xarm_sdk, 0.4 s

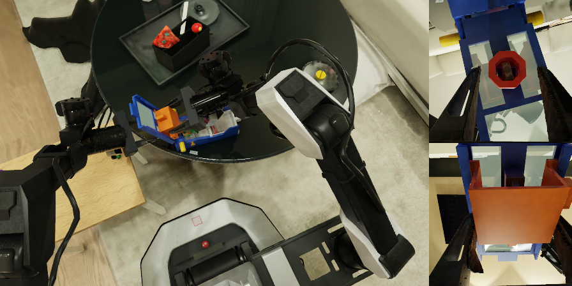R 464 -38 136, 12 94 -33, -99 12 0, 60. L 469 15 113, 9 -88 -46, 97 -3 24, 53. Camera 157 -33 742, 31 -13 -94, -39 -92 0
right.set_servo_cartesian([464.1, -37.7, 136.4, -179.7, 70.8, -96.7])
right.set_gripper_position(504)
left.set_servo_cartesian([469.2, 14.9, 112.8, 152.7, 58.6, 64.4])
left.set_gripper_position(444)

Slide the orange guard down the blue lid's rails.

right.set_servo_cartesian([464.1, -37.7, 133.3, -180.6, 70.4, -98.0])
right.set_gripper_position(399)
left.set_servo_cartesian([469.2, 11.3, 115.4, 152.0, 58.6, 63.6])
left.set_gripper_position(415)
